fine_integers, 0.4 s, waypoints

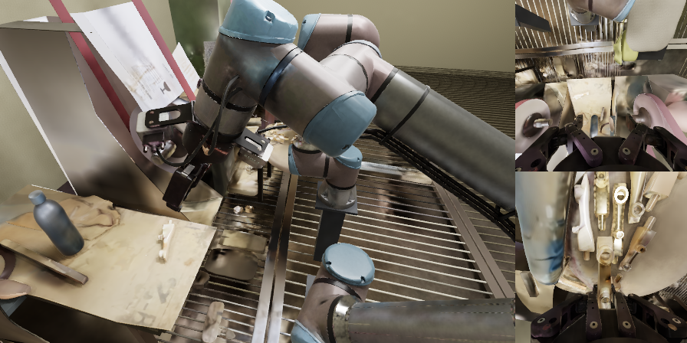R 266 -646 94, 38 14 -92, -35 94 0, 28. L 327 314 446, 47 1 -88, 2 100 2, 87. Camera 112 627 768, 20 -76 -62, -97 -24 -1
26557,-64565,9362,-4838,26881,1007,2821,32667,31361,44645,354,26560,228,8749

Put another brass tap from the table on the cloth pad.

26547,-64856,8880,-4922,26842,961,0,32670,31366,44650,357,26561,229,8760
